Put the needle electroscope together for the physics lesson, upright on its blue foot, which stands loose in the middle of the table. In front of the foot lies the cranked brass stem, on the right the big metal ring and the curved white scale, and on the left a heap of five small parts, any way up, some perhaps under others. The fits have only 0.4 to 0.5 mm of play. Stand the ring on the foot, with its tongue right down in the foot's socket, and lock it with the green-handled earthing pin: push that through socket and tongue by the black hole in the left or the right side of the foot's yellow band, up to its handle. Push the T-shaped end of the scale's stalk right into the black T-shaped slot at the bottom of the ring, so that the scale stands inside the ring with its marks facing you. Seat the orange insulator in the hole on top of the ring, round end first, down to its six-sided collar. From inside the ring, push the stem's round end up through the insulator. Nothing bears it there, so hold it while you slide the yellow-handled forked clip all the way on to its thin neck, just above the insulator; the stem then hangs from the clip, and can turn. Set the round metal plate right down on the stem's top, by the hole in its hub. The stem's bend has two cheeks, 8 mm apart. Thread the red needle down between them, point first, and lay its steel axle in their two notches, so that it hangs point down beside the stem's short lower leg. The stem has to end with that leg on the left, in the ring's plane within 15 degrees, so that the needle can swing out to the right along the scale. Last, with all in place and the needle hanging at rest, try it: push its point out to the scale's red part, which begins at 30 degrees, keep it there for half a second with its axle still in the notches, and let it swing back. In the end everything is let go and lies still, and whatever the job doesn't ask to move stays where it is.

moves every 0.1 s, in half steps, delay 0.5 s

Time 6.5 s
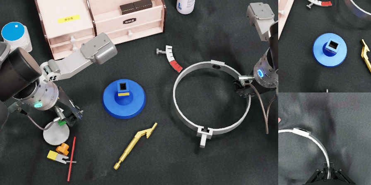C563 R560704346498598518599500510004e623625285 L467710339528594517553500415004e423636253

Re503482507 L488516512
L497518504
L500518502
L500514500500500498514
L500508498500500498513
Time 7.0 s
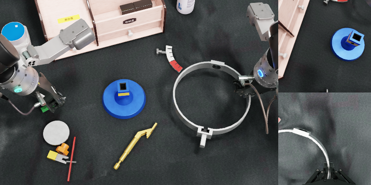C563 R560705346497598517600501510004e623625286 L459712346528594518553500415004e425634256

L498500498500500500510
L498494500e490488498
L492480497e483484495
L485470495502500500500
Re501486504 L481468491508500491500
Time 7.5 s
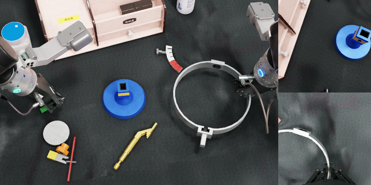C563 R561705346498598517599500510004e623623286 L458715346529594518553500415014e426634257

Re501486504 L478468488511500484500
L467484482514498478500
L467494482517498473500
L461500477517498471500
L461500477520498469500
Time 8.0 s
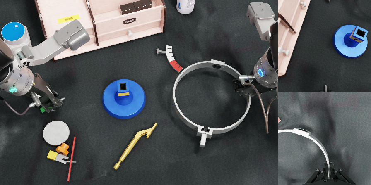C563 R560705346497598517600501510004e623623286 L457710345531593520553500415015e423633254

L461502479517498471500
L465506480515498474500
L472504485509496481500
L476504486507496485500
L481498491509500485500
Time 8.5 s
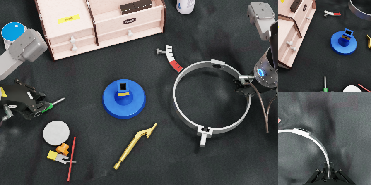C563 R561705346498598517599500510004e623622287 L451706341554577533552501415015e417635243

L481502491508498487500
L487500494508498487500
L491502492504500491500
Re501488504 L491500494503500492500
Re501488504 L491496496508500489500e500498502
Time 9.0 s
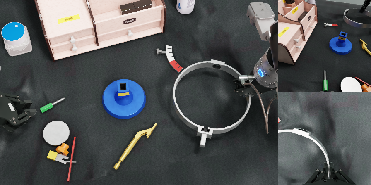C563 R561705346498598518600500510004e623621287 L445707338566563541553500415015e416637237

L492500497505498493500
L494504497
hold
hold
hold
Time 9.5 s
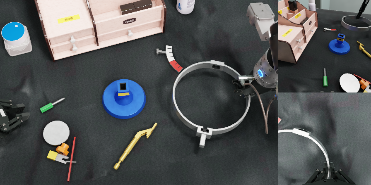C563 R560705346498598518600501510004e623620287 L443706336572553545553500415015e416639236

hold
hold
hold
hold
hold
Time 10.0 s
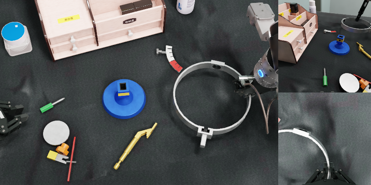C563 R561705346498598517599500510004e624620287 L442707336572553545553500415015e416639236

R496494497506500501497 L507506505500500500507
R495488495512498500497 L516512511500500500507
R490480488522496500497 L531524518
R483474483530496501497 L539528523
R478472476534496502497 L539526523
R478472476536496500497 L531520520
R478472478536494500497 L522514514500502500493
R475472479536494500497 L517510509500502500492
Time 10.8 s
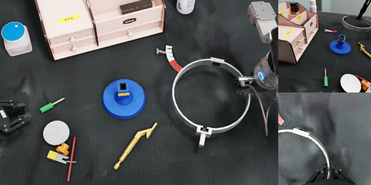C563 R559701346497596528599500510004e626619286 L444709338571553546554500416022e418640238

R477472480535496500497 L509504506500500500495
R473474479535496500497 L506502503
R471474483536496500497 L504502501500502500485
R467476482535496500497 L504502499500502500485
R467476482535496500497 L504502501500500500489
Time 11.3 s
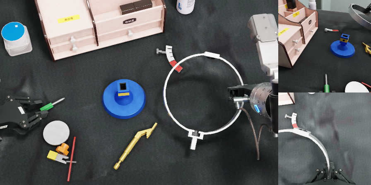C563 R554692343495580560599497513004e630621281 L451714342572553545553500415016e422642243

R464474485536496500497 L502502500500500500490
R464474487535496498497 L502502498500500500490
R468478486533500500497
R467480490533500500497 L500494498e492490501
R460476495533500496497 L498488500e488486498
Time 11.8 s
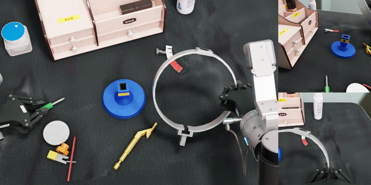C563 R547682342494554584599492513004e628628278 L451714342572553545553500415011e423642244

R453468504536498494497e455558470 L496468499
R448468507534498494497 L497450504
R445470515530498493497 L497456504
R440466520528496493497e448534495 L497468504
R449466521524496492497e456532484 L498476502
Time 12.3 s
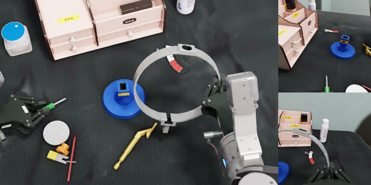C563 R537672341492521597598484512004e621646269 L452713342572553545553500415011e421641243

R460484519516498493497 L495484503
R464490520511498494497 L497492504
R464486520511496494497e468520488 L498496502
R469484517511496496497e469522478 L498496502
R482498511505500497497 L497496504
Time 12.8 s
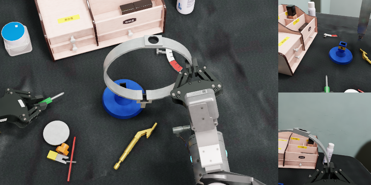C563 R523663345488494599596475510004e609655266 L452705342572553545553500415011e418638240

R491500506 L497496504
R491500505504500499497e483514479 L498496502
R489500506e480518474
R491512506500500500497
R491508506
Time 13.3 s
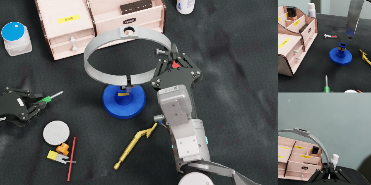C563 R515661350485487598595469510004e602660264 L452705342572553545553500415011e417638239

R491504505504500499497
R493502503e485512479
R496506499e487514471
R502510498
R500504498
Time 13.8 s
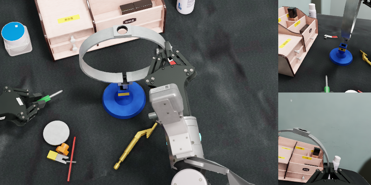C563 R513662351484485598594468511004e599662261 L452704342572553545553500415011e417638239

hold
hold
hold
hold
hold
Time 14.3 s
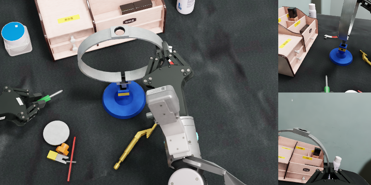C563 R512663352484483597594467510004e597664258 L452704342572553545553500415011e417638239

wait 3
R500502500
R500502500498502500497e491508482
R500504500e489510480
R500506498
R500504500
R500504500
R500504500
R498504500e491506484
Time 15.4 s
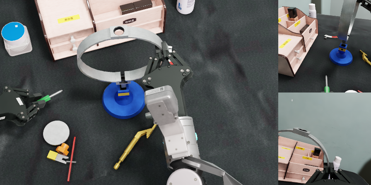C563 R512663352485484597594467509004e596664257 L452704342572553545553500415011e417638239

R498506500e491508482
R502510500
R502510502
R500512500
R498516500
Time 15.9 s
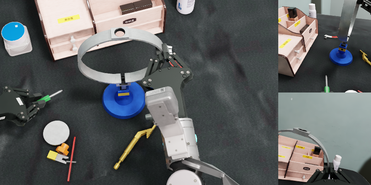C563 R512663352484483597594467509004e595665255 L452704342572553545553500415011e417638239

R500520500
R500518500
R500516500e489506484
R498516500e489506484
R500516500
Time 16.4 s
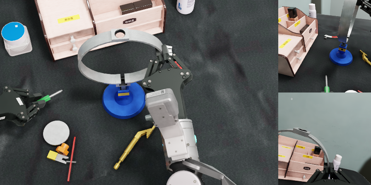C563 R512666352485483597594468509004e594666253 L452704342572553545553500415011e417638239

R500510500
R500508500
R500504500
hold
hold
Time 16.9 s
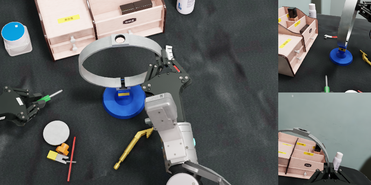C563 R512669352485484598594468509004e593666252 L452704342572553545553500415011e417638239

hold
hold
Re494504489
Re494504491
hold
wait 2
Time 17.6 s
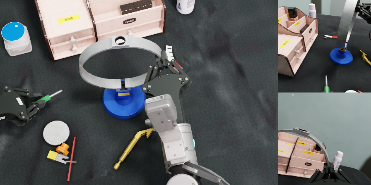C563 R512670352485484597594468509004e592667252 L452704342572553545553500415011e417638239

L510500502502506500490
L520500504504512501490
L541498507509522504490
L555498510513530504490
L567496514515536505490
L564496515515534507490
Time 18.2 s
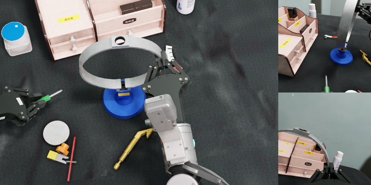C563 R512670352485484597594467509004e592667251 L452704342572553545552501415011e418638241

L543496512509520504490
L535498508506516501490
L536502504508520503490
L541498507508520503490
L528498505504512503490
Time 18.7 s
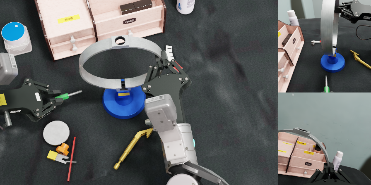C563 R512670352485484598594467509004e592667250 L465703344580552531528513405011e424638250

L522500504504508503490e507488518
L520502502504506501490e503488515
L516504501502506502490
L516502501
L518500501502506500490
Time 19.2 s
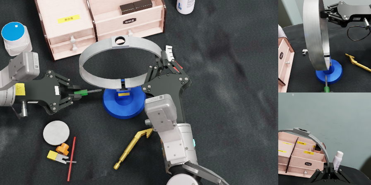C563 R512670352485484598594467509004e592667250 L473703346583552523515519403011e430638258

L514500500
L512502500
L510502500
L510502500
L507502497
